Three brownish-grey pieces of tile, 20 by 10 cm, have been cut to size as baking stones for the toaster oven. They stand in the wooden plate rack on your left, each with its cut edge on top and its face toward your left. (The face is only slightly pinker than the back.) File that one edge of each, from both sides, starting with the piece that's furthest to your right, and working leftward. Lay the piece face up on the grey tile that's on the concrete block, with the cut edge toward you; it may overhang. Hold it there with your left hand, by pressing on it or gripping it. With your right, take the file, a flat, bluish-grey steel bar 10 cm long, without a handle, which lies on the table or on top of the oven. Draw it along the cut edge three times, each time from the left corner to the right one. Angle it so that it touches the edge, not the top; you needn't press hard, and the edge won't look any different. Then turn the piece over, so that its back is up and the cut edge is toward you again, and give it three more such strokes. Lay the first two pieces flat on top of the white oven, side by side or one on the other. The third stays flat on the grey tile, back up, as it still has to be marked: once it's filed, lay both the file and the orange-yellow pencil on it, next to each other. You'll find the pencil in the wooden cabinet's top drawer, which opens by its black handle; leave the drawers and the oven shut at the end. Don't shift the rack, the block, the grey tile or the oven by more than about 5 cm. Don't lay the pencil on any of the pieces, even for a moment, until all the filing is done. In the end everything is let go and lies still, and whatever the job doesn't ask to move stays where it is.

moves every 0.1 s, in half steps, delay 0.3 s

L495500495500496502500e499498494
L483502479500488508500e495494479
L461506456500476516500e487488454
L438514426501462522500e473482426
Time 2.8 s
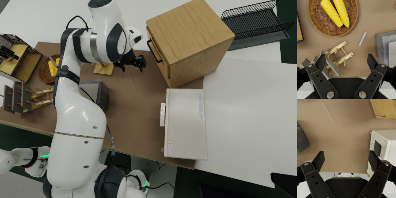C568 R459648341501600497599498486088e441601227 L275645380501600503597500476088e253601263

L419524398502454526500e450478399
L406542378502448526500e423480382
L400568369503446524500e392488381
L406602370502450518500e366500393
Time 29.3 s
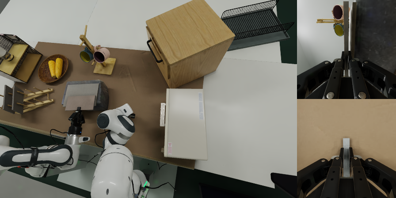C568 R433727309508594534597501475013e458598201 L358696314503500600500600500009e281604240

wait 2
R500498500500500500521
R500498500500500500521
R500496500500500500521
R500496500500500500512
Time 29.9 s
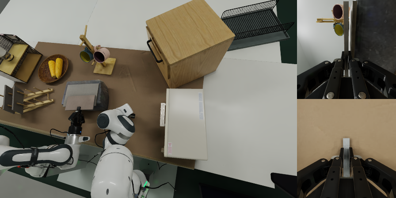C568 R433727309508594534597501475013e458598201 L358696315503500600500600500009e281604240

R500476502
R500458502
R495454481486500503500
R491452461475500506500
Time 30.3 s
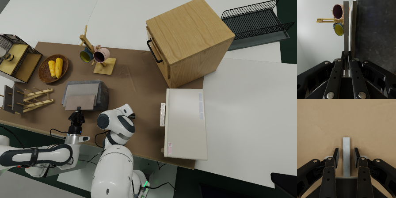C568 R433727309508594533597501475034e459598201 L358696315503500600500600500009e281604240

R483458444463498511500
R476466434458496514500
R474478432458496516500
R478488439462496515500
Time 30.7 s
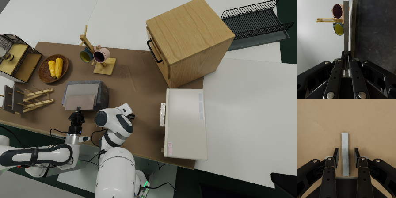C568 R433725305509596526596499473034e463599198 L358697315503500600500600500009e281604240

R484492457470496513500
R491500478481496508500
R496506493489496507500
R498508499493496504500
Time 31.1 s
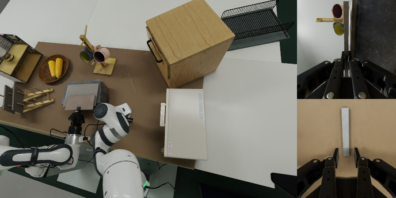C568 R430724295503600506596499473034e470602196 L358697315503500600500600500009e281604240

R500510502495498503500
R499512504
R499512506
R498512509
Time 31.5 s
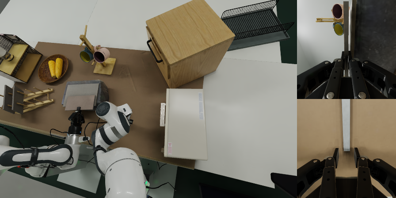C568 R429726293501600501597500474034e471602197 L358697315503500600500600500009e281604240

R498512511
R496512509
R496508509
R496504507
